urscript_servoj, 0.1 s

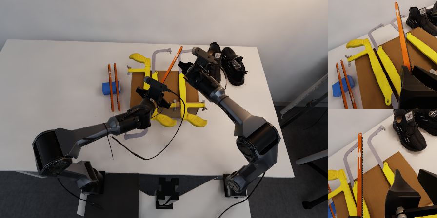R joints 39 96 -91 -34 59 81, 415 -115 244, 66 -12 -74, -45 -86 -26, 35. L joints -60 84 -61 65 41 -67, 328 35 225, 81 -20 -54, -37 -90 -23, 12. Camera -105 16 886, 46 -1 -89, 2 -100 2
servoj([0.6748, 1.6800, -1.5871, -0.6019, 1.0371, 1.4215]) # right
rq_move(165) # right
servoj([-1.0550, 1.4735, -1.0643, 1.1270, 0.7142, -1.1660]) # left
rq_move(224) # left

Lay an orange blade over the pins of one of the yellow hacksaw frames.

servoj([0.6935, 1.7156, -1.6369, -0.6030, 1.0586, 1.4263]) # right
rq_move(168) # right
servoj([-1.1117, 1.5214, -1.0922, 1.1883, 0.7456, -1.2311]) # left
rq_move(255) # left
